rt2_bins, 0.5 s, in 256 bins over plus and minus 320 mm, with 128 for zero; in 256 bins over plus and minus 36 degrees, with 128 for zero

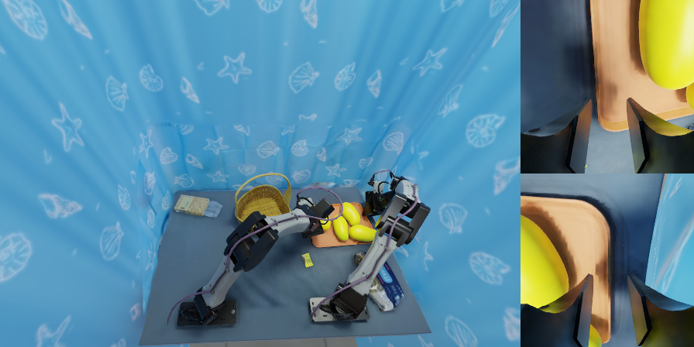R 375 -471 25, 30 30 -91, 9 -95 -28, 36. L 280 -187 37, 40 -25 -88, 8 -95 30, 35. Camera -122 57 893, 66 -2 -75, -3 -100 1

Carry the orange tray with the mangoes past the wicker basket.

0 128 128 128 128 129 128 151 128 128 128 128 127 128 154
